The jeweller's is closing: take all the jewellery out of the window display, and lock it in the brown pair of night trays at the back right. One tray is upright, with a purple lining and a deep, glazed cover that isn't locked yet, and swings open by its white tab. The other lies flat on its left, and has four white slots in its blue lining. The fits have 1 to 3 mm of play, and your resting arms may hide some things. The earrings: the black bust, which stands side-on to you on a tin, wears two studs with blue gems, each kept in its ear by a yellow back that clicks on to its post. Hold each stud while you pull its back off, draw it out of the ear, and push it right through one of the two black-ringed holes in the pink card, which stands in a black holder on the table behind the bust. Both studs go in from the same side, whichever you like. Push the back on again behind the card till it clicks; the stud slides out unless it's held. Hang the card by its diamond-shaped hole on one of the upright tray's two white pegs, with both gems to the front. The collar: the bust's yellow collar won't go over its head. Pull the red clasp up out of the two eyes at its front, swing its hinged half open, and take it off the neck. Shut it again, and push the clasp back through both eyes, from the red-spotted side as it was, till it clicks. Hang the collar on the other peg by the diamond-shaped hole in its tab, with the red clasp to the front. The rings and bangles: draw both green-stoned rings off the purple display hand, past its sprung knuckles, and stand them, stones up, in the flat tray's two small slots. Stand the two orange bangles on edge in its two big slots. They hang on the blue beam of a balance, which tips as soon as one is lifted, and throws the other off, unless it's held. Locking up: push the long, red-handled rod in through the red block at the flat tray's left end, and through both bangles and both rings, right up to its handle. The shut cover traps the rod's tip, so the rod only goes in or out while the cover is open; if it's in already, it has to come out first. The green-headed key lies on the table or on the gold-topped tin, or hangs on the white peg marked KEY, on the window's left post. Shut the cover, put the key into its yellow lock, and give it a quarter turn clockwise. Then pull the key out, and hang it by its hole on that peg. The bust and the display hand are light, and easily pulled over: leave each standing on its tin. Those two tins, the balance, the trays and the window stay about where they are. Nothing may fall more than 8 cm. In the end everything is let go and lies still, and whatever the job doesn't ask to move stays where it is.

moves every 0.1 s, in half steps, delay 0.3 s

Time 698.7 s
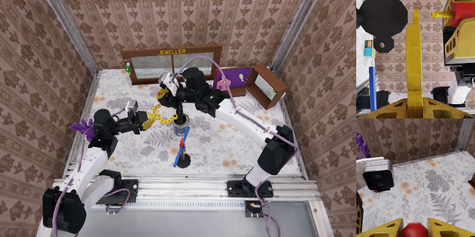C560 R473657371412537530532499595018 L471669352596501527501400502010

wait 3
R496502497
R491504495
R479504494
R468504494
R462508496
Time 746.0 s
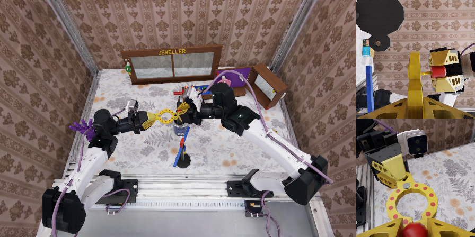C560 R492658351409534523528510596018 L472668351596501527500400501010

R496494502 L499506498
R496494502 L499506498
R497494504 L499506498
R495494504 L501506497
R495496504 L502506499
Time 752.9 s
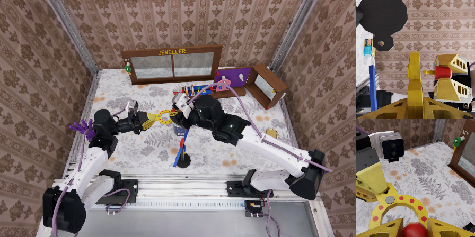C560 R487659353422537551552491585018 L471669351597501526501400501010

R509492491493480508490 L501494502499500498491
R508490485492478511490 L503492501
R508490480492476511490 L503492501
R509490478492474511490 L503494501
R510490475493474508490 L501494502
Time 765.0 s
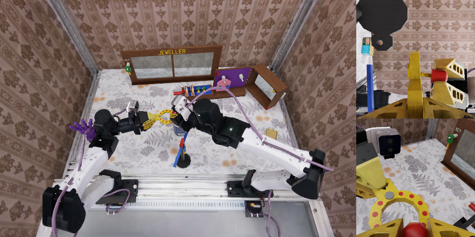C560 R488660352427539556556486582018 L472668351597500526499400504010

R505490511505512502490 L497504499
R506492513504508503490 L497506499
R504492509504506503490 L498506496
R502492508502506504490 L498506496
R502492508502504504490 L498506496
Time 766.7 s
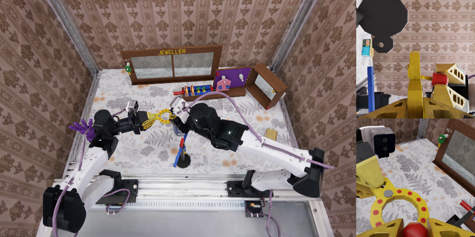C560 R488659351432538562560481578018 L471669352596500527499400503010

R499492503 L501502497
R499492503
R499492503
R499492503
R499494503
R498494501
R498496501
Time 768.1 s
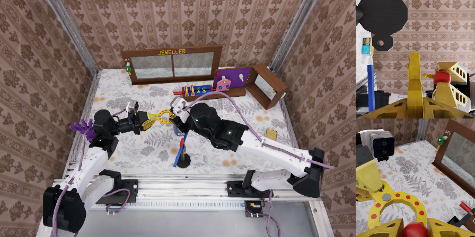C560 R488658352432537563561481577018 L471669351597500526499400503010

R491498495495480504490
R488498490497482504490
R490500489499486503490
R490500489500488500490
R493500490500490500490
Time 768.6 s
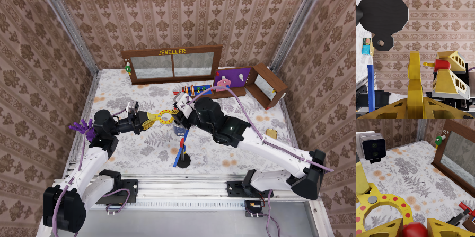C560 R490658355430536561560485578018 L471669351597500526499400504010

R494502492500492500490
R494502492500492500490
R495502494502492499490
R495502494501492497490
R495502494499492498490
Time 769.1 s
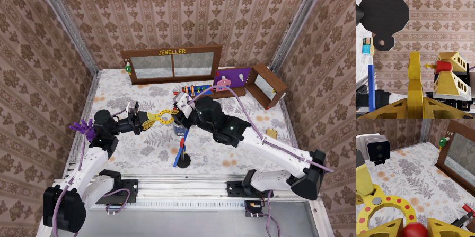C560 R489658355428536559559486580018 L471669351597500526499400504010

R495502494499492498490
R495502494501492497490
R495502494501492497490
R495502494501492497490
R496502493501492497490
R495502494501492497490
R495502494501492497490
R495502494501492497490
R495502494501492497490
R495502494501492497490
R497502495
R498502496
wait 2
R502502499498496501490
R502504499495494503490
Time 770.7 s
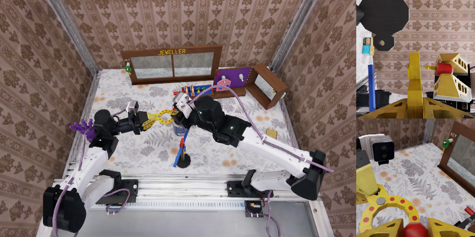C560 R488658354426536557556486581018 L471669351597500526499400504010

R504506498493488504490
R502506495489482505490
R500506491488480503490
R498506487490480503490
R495508485492484502490
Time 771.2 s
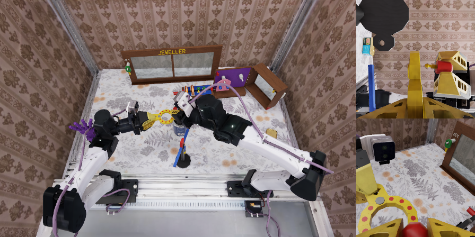C560 R489658355424536554554489584018 L471669351597500526499400504010

R496508487496490500490
R497508488496494497490
R498508492
R499508494
R499508494
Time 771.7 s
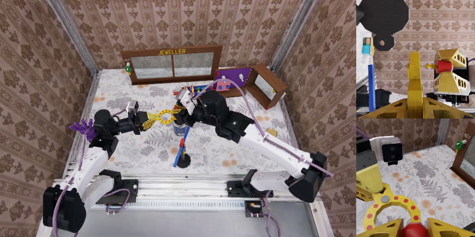C560 R489658355419535547548492588018 L471669351597500526499400504010

R499508494
R499508494
R500508496
R501506497
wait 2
R498500496
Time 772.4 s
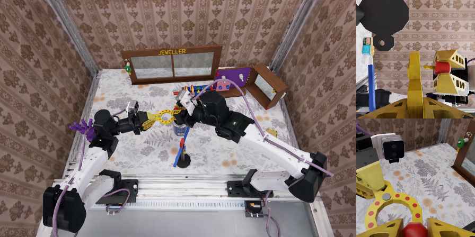C560 R489658354419536546547493588018 L471669351597500526499400504010

R497500495502504499490
R497500495505512497490
R499498494509520496490
R504498500510530493490
R513496509512538492490
R518498514513542494490
R520496514513544494490
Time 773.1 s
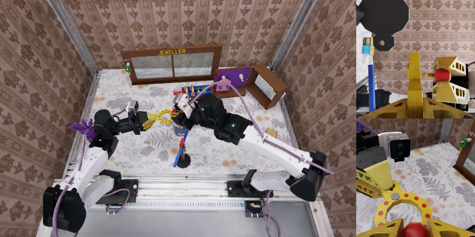C560 R487659351420537547547490588018 L471669351597500526499400504010

R521496516509538496490
R522496518508534498490
R521496521504526500490
R517498516503520501490
R512498512501514502490
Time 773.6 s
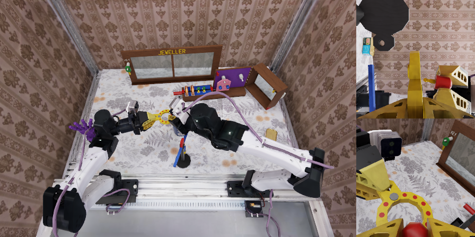C560 R487658350431537563560480578018 L471669351597500526499400504010

R509498509501512502490
R508498507499510503490
R506500508499510503490
R505500506499510503490
R505498506499510503490
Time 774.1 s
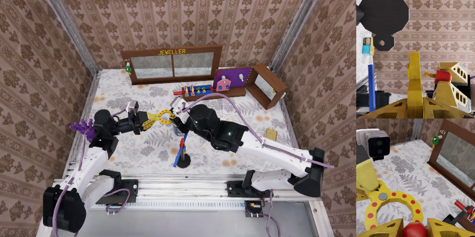C560 R488658351434536566563479575018 L471669351597500526499400504010

R505500506499510503490
R505500506501508502490
R505500506501508502490
R505500506501508502490
R505500506501508502490
R505500506501508502490
R505500506501508502490
R504500505499508503490
R502500504499506503490
hold
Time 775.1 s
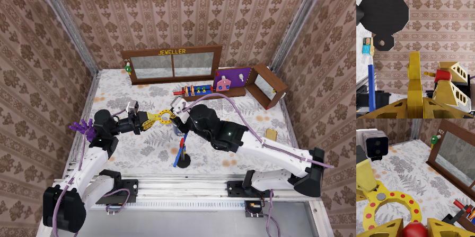C560 R489658352435536567564479574018 L471669351597500526499400504010

hold
hold
R502500504498498501490 L499498498
R503500505496496502490 L501498497
R503502505494486505490 L501496497
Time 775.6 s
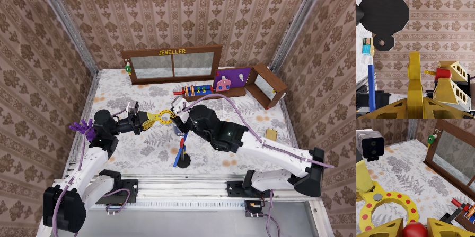C560 R489658352437536568566479572018 L471669351597500526499400504010

R501502502490478507490 L501494497
R499502498487472509490 L501492497
R497500488487466509490 L501492497
R495502485487462509490 L501492497
R494504483487460509490 L502494495501502497491
R495504480487458509490 L502496495
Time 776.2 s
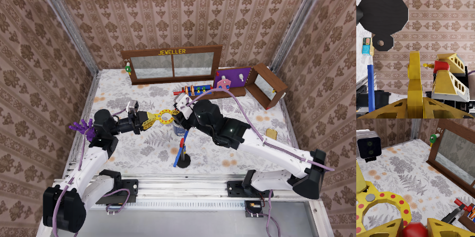C560 R491658355433537564564485576018 L471669351597500526499400504010

R493504477487456509490 L502496495
R494502474490458507490 L501496497
R496502473493462508490 L501496497
R498500472495466507490 L501496497
R501500475496472506490 L501496497
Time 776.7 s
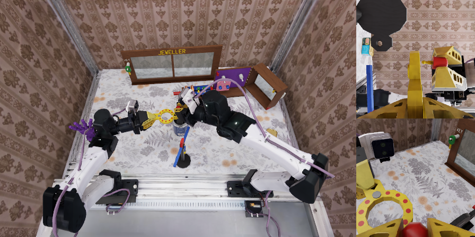C560 R492658356421537549552496586018 L471668351597500526499400504010

R504500476498474505490 L501496497
R506498477500476504490 L501496497
R510494475501478506490
R510492475501478506490
R513494476501478506490 L501502497
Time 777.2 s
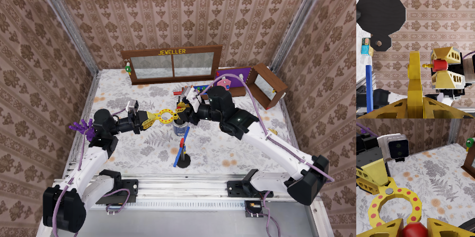C560 R492657354414534537540501592018 L471668351597500526499400503010

R512494479501478506490 L501506497
R512496479501478506490 L501506497
R510496475501478506490 L501506497
R510496475501478506490 L501508497
R510494475504478507490 L501508497
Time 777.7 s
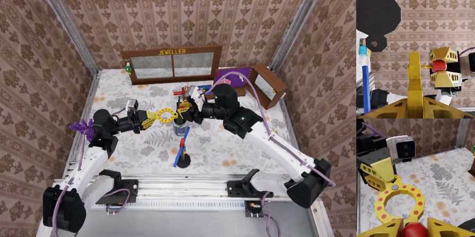C560 R494656353411532532534503594018 L471667351597499526498400502010

R511494477504478507490 L501508497
R513494476504478507490 L501508497
R511490477504478507490 L501508497
R513490476502478508490 L501508497
R513490476502478508490 L501508497
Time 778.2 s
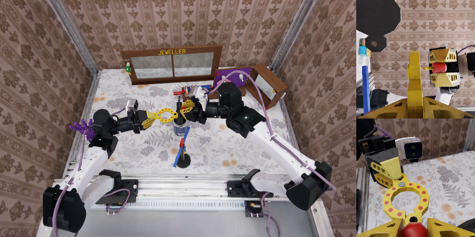C560 R497655352408529525528505596018 L471667351597499526498400502010

R513490476502478508490 L501506497
R512490474504478509490
R512490474504478509490
R512490474504478509490
R513490476504478509490
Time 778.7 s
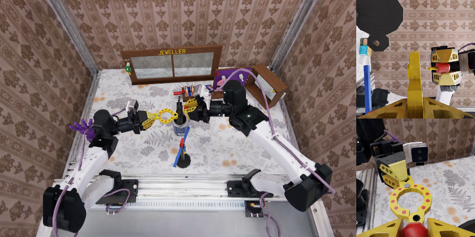C560 R499653351405526519522506597018 L471667351597499526498400503010

R513490476503478510490
R514490475502478508490
R514490475502478508490
R514492475502478508490
R514492475502478508490
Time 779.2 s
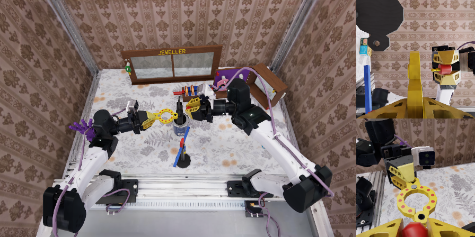C560 R501651350403521512514507599018 L471668351597499526498400503010

R514492475502478508490
R514492475502478508490
R514492475502478508490
R513492476502478508490
R514492478502478508490
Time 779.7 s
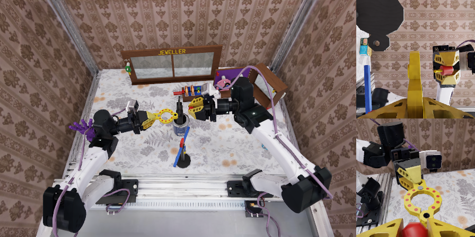C560 R503650348402518506507507599018 L471668351597499526498400503010

R514492478500478509490
R514492480500478509490
R514492480500478509490
R515492481500478509490
R515492481500478509490
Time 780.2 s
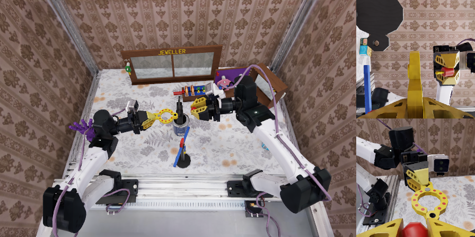C560 R505648347401514500501507600018 L471667351597499526498400503010

R514492484500478509490
R514492484500478509490
R514490484500478509490
R516488483500478509490
R516486483498480510490
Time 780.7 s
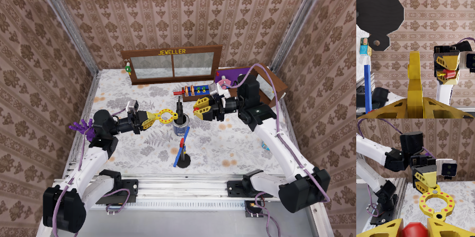C560 R508647345401510493494506600018 L471668351597499526498400503010

R518486482497480508490
R517488480495480509490
R516490483495480507490
R514494484493482508490
R511494486494486505490
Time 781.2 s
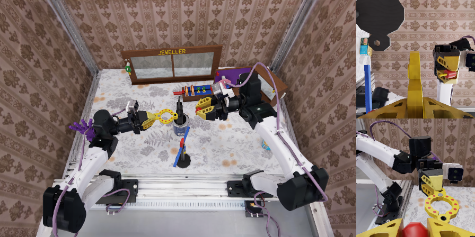C560 R510645344401507487487504599018 L471668351597499526498400503010

R509496487493488504490
R508496489493490504490
R506496490493490504490
R507496492493490504490
R507498492491490504490
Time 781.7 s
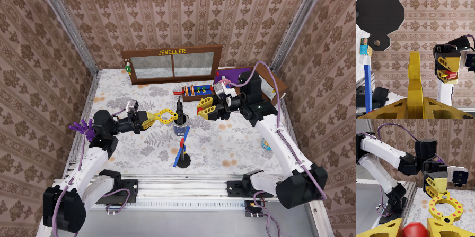C560 R511645343402505483483503599018 L471668351597499526498400503010

R507496492491490504490
R507496492493492504490
R507496492493492504490
R505498493493492504490
R507498492493492504490
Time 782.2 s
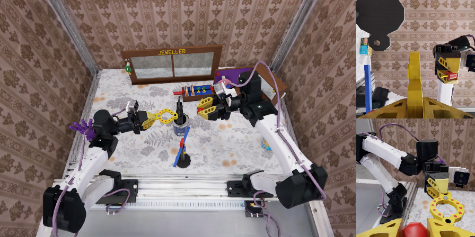C560 R511644343402505482482503598018 L471668351597499526498400503010

R507498492493492504490
R507500492492492502490
R507502492492492502490
R507502492492492502490
R507500492492492502490
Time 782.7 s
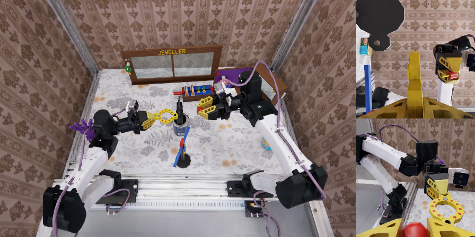C560 R511644343402505482482503598018 L471668351597499526498400503010

R507498492492492502490
R507498492493492504490
R506498495493492504490
R506498495491492504490
R506498495491492504490
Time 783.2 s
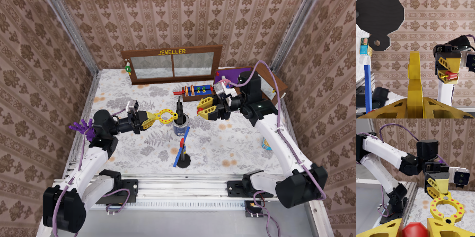C560 R511644343402505482482503598018 L471668351597499526498400503010

R506500495493492504490
R507502492492492502490
R507504492490492503490
R507504492490492503490
R507504492490492503490
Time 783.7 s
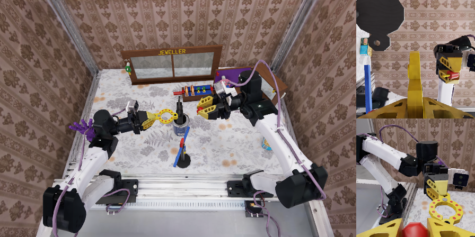C560 R511643343402505482482502598018 L471668351597499526498400503010

R507504492490492503490
R507502492490492503490 L500502500
R507498492490492503490 L502504499499500503491
R507496492491490504490 L502508499
R507492492491490504490 L502508499
R507492492491490504490 L502506499
R508494494491492504490 L502504499
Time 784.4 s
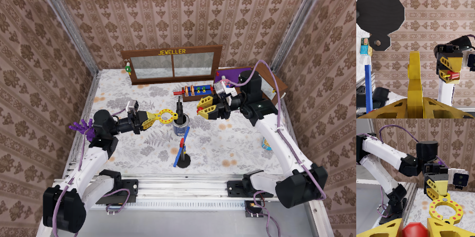C560 R511643343402505482482503598018 L471668351597500526499400503010

R508496494493492504490 L502504499
R508498494493492504490 L502504499
R507502492493492504490 L502504499
R509504491492492502490 L502504499
R509506491490492503490
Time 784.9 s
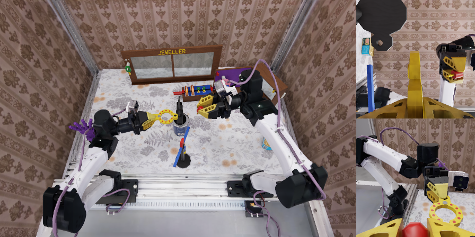C560 R511642343402504482482503598018 L471668351597500526499400503010

R508506489490492503490
R508506489490492503490
R508508489492492502490
R508506489492492502490
R509504487494492501490
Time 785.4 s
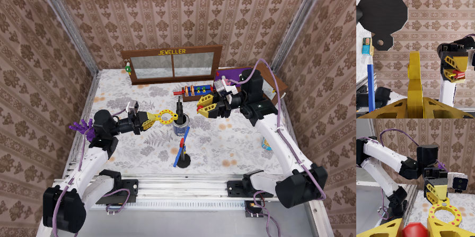C560 R511642343402504482482503598018 L471669351597500526499400503010

R509504487492492502490
R509504487492492502490
R509504487492492502490
R509504487492492502490
R509504487492492502490
R509504487494492501490
R509504487495492503490
R509504487495492503490
R509504487494490501490
R509504487495492503490
R509506487492492502490
R509506487492492502490
R509506487492492502490
R509506487494492501490
R510506488494492501490
R509506487494492501490
R509506487492492502490
R508504489492492502490
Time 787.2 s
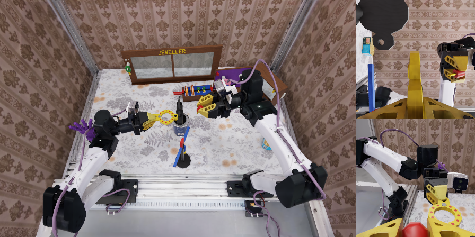C560 R511642344402503481482503598018 L472669351597500526499400504010

R508502489492492502490
R508502489492492502490
R508502489492492502490
R508502489492492502490
R508502489492492502490
R508502489492492502490
R508502489492492502490
R508502489492492502490
R506502490494492501490
R505504493494494501490
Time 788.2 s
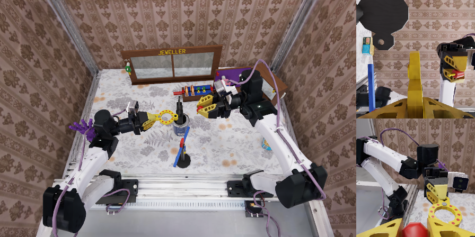C560 R511642343402503481481503598018 L472669351597500526499400504010

R503504496
hold
hold
hold
hold
